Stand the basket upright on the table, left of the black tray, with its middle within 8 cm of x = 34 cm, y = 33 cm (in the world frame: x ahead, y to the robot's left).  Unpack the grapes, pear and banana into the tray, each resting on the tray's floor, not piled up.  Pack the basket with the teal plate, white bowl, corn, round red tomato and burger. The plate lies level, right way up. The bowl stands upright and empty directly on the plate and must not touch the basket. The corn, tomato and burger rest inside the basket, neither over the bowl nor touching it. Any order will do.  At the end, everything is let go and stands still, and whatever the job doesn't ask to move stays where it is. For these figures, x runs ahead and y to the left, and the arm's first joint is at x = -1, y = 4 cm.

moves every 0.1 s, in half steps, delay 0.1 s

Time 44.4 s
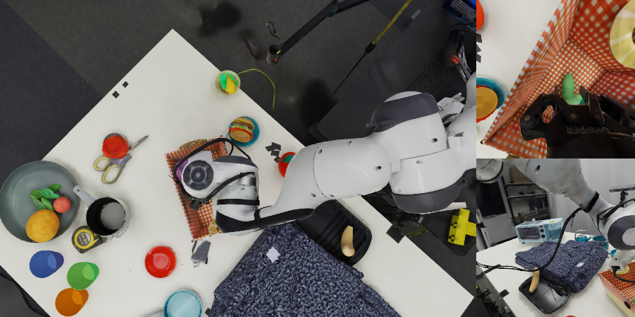C582 R483802263500600495443496418057e584674274

R486520497498498507500
R486520497498500507500
R489518498498500507500
R491512499498500507500
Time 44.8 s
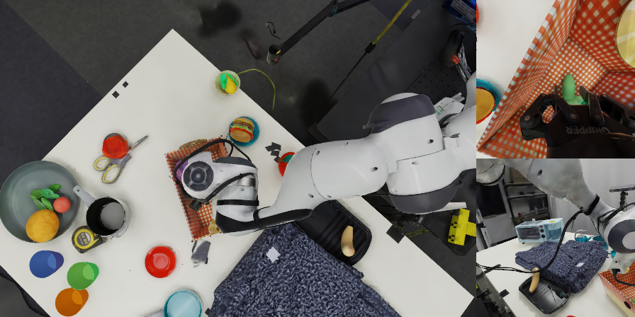C582 R483805263500600495443496418057e583675274

R496506499498500507500
R495504498498500507460
R495504498498500507460
R496504499498500507460
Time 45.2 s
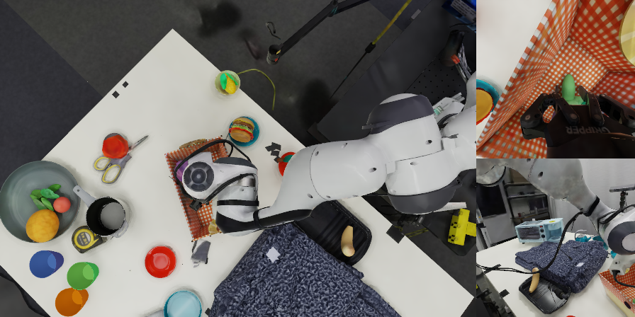C582 R483805262499600495443496418049e583676274

R498504501498500505460
R501506504499500504464
R501506504499500504465
R501506504499500504465
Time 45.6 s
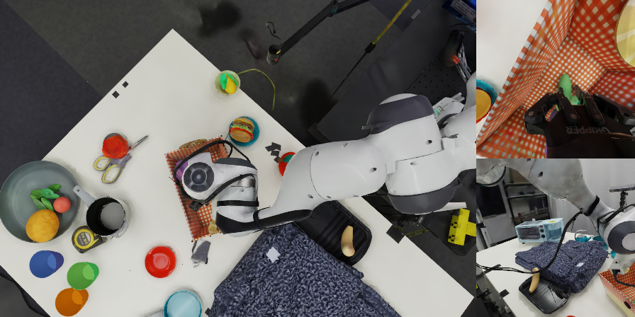C582 R482805262499600495444495418035e583676274

R501506504
R501506504
R501506504
R501506504
R501508504
R501508504
R501508504
R501508504
R501508504
R501508504
R501508504
R501508504
R515494499
R526482495
R538468488
R550454484
R550434486499500504468
